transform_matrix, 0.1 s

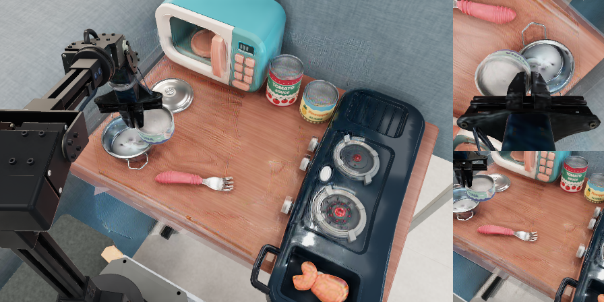R 258 155 95, 1 2 -100, -61 79 1, 5. Camera 22 -170 610, 44 27 -86, 53 -85 0
matrix: -0.789 -0.614 0.008 0.258 -0.614 0.789 0.017 0.155 -0.017 0.008 -1.000 0.095; gripper: 0.005

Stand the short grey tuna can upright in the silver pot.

matrix: -0.753 -0.658 -0.002 0.236 -0.657 0.753 0.011 0.197 -0.005 0.010 -1.000 0.084; gripper: 0.000
